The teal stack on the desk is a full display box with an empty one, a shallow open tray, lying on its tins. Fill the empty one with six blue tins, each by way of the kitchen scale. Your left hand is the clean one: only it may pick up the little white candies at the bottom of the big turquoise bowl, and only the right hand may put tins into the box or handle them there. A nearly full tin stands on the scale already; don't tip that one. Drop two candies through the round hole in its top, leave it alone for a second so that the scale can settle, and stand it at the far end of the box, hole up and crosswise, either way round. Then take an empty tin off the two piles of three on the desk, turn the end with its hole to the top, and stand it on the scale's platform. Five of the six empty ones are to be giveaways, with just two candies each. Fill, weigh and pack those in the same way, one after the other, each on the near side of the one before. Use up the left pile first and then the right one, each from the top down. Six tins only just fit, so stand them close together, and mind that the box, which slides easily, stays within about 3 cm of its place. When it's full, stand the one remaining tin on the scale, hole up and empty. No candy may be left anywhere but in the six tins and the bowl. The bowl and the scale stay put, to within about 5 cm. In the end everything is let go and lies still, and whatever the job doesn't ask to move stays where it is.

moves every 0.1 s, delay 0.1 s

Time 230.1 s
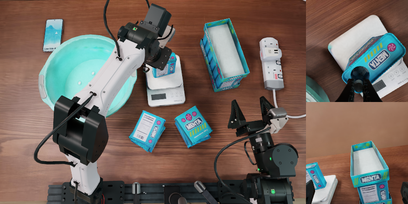C573 R567673311483501599596521516088 L503687348517594528588498452008

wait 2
L502500500
L503499501
L502499501
L501497501
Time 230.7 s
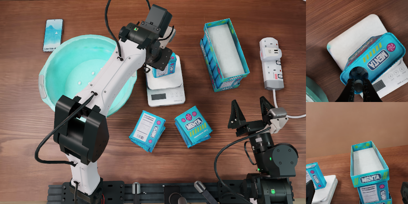C573 R567673311483501599596521516088 L503688348517595527588498452008

L501495502502500500515
L501495502502500500515
L500495501502500500512
L500495501
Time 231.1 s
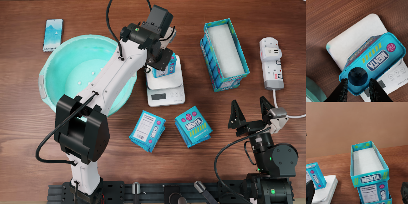C573 R567673311483501599596521516088 L504688348516595528588499452022

L500495501
L500496501
L500496501
L500496501
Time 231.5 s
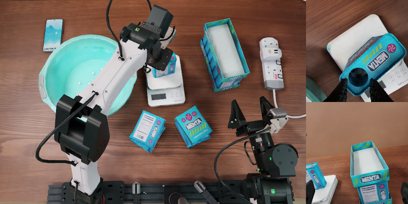C573 R567673311483501599596521516088 L504688348516594528588499452022

L492485503500497499500
L483474505499494499500
L475473497497492498500
L469477490497491497500
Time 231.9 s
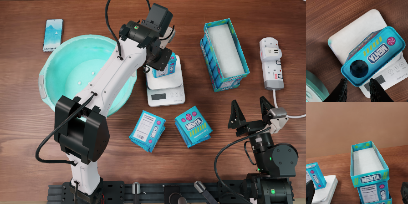C573 R567673311483501599596521516088 L501685347515595526589499455022

L469485483495492497500
L465491483497493497500
L462499485498494497500
L462504488498495498500
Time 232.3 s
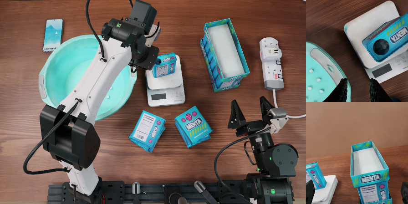C573 R567673311483501599596521516088 L489682343513596524593497463022

L463507488498495499500
L464509486497496499500
L462511483496495499500
L461512484497495499500
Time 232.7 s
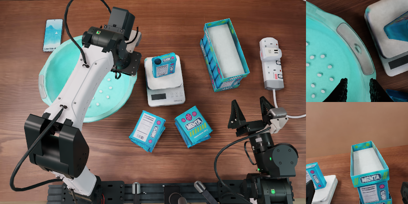C573 R567673311483501599596521516088 L477685339510597522596497471022

L462514484497495499500
L463515484497496498500
L464517484496496498500
L464518484496495499500
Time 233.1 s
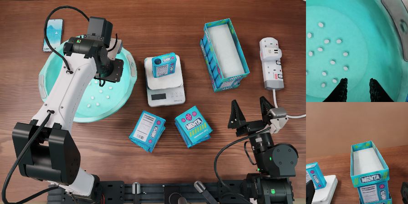C573 R567673311483501599596521516088 L462692334507598518598497481022

L466519484496495499500
L467522484496495500500
L468524485496496500500
L471524485495496501500
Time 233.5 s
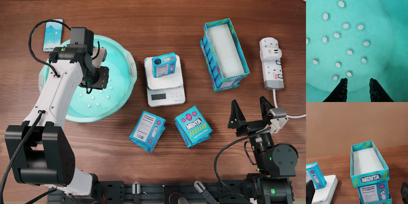C573 R567673311483501599596521516088 L452699330505599515599497488022

L476520487496497501500
L483521490496497501500
L489523491495497501500
L491523491494497501500
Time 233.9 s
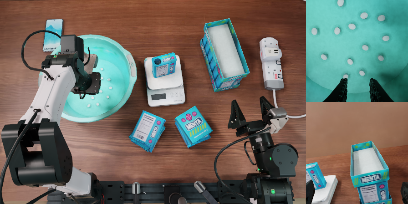C573 R567673311483501599596521516088 L447704328503599513600498492022

L492523491494497501500
L493521492494496500500
L493518492495496500500
L494517495496497500500
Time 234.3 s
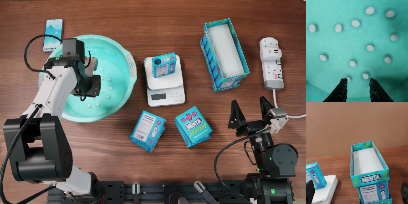C573 R567673311483501599596521516088 L446708328503599511600498493022

L495516496497498500500
L495516498498498500500
L496515497498498500500
L496513496497498500500
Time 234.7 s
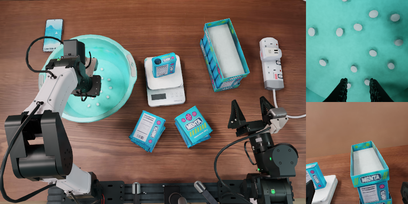C573 R567673311483501599596521516088 L446710329502599513600499494022

L496511494496498499500
L496510494496498499500
L496509494496498499500
L497508494497498499500
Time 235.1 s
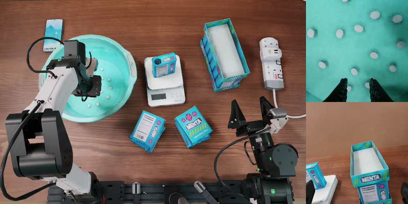C573 R567673311483501599596521516088 L446711329502599512600499494022

L497508495497498499500
L498507495497499499500
L499505496
L500502497
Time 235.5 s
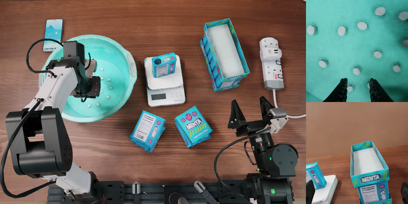C573 R567673311483501599596521516088 L445713328502599510600499496022

hold
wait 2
L499507498
L498512497
L498512497
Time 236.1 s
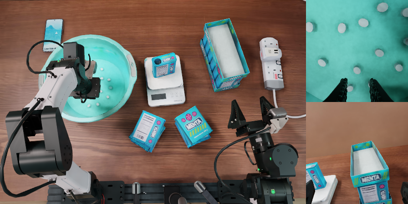C573 R567673311483501599596521516088 L444715327502600509600498496022

L499511499
L500509501
L500509502
L500509501
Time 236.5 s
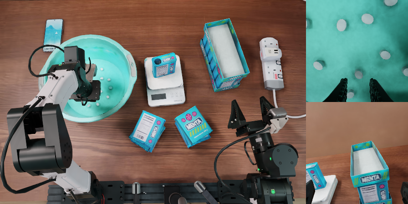C573 R567673311483501599596521516088 L444718326502600509600498497022

L500509502
L500509502
L501506502
L501503501
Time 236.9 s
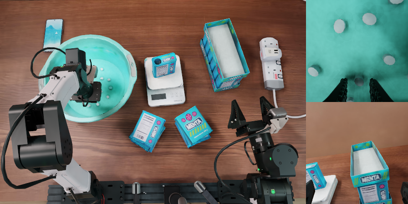C573 R567673311483501599596521516088 L444721326502600509600498497022

L500501502
L500500503
L500500503
L501500503
L500500502
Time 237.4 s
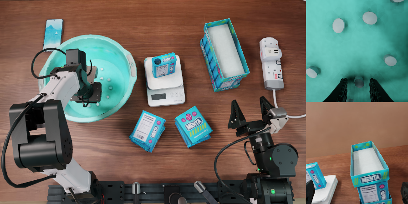C573 R567673311483501599596521516088 L444721326502600509600498497022

hold
hold
L501500501500500500478
L501500501500500500478
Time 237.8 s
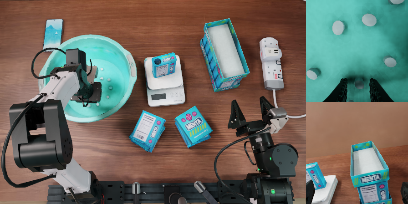C573 R567673311483501599596521516088 L444722327502600509600499496007

L501500501501500500494
L500499501501500500495
L500499500500500500495
L507485508503502500495
L513471515507505499495
L512460512506506499495
L511451512507506499495
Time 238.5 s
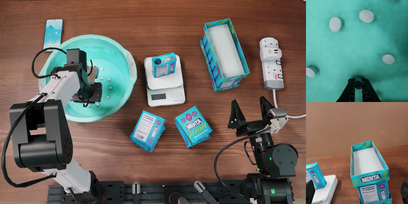C573 R567673311483501599596521516088 L445719326503600507600498494007

L520442515510507498495
L531439518511508497495
L543438521512510497495
L549439523512510496495
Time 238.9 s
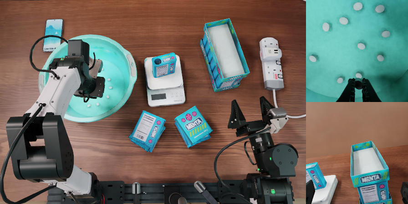C573 R567673311483501599596521516088 L453705328505599512599497484007

L548449522510508498495
L544458521509507500495
L533469516507504501495
L530474514505503501495
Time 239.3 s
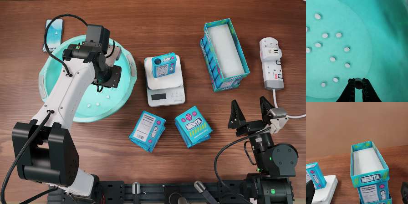C573 R567673311483501599596521516088 L468692334509598519596497473007

L531476514504503500495
L535474516505504499495
L538473516506505499495
L540474515506505499495
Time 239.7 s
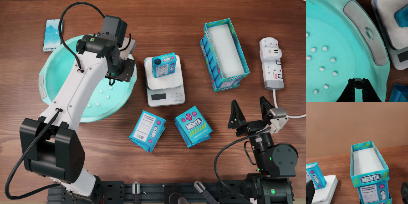C573 R567673311483501599596521516088 L480686338511597521594497465007

L540476515506505499495
L541479515506505499495
L541481515506505499495
L540484514505506499495
